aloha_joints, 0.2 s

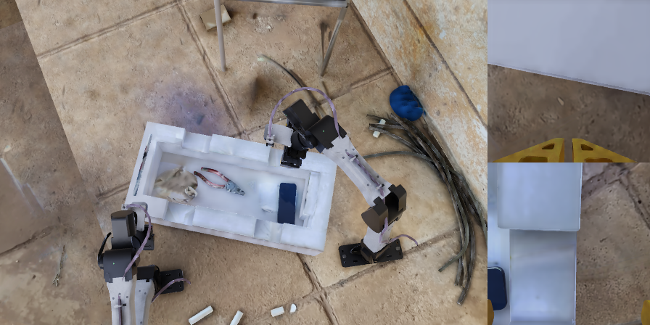R joints 31 106 108 -74 -11 -40, 333 -115 224, 15 33 -93, 95 -29 5, 80. L joints -3 40 49 -74 3 5, 154 337 181, 43 -7 -90, -14 -99 1, 3. Camera -56 59 1511, 27 -3 -96, -14 -99 -1
[-0.053, 0.698, 0.861, -1.287, 0.058, 0.079, 0.03, 0.541, 1.847, 1.876, -1.289, -0.200, -0.705, 0.85]

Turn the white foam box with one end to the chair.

[-0.096, 0.673, 0.798, -1.245, 0.030, 0.029, 0.03, 0.585, 1.916, 1.931, -1.262, -0.225, -0.623, 0.85]
